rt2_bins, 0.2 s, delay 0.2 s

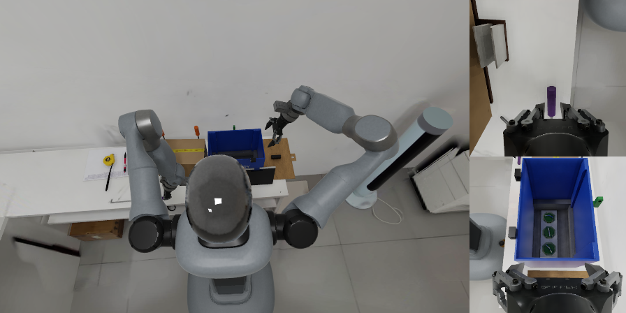R 495 -208 302, -1 41 -91, 100 2 0, 101. L 319 335 28, -1 36 -93, -100 -4 -1, 27. Camera -182 -24 1323, 49 -2 -87, -4 -100 0

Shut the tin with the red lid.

0 128 128 128 128 128 128 0 129 133 138 127 126 129 184
